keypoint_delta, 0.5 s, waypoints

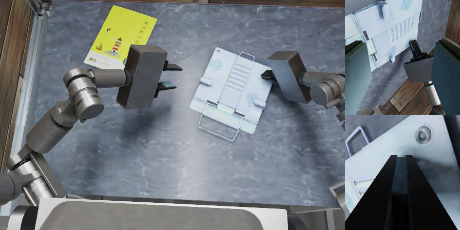R 303 926 458, -39 79 47, 52 61 -60, 0. L 0 782 382, 71 62 33, 30 -69 66, 44. Camera 957, 0 94 33, 100 0 0

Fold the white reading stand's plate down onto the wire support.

R500440490476472527524528473 L500501499501495505499502500
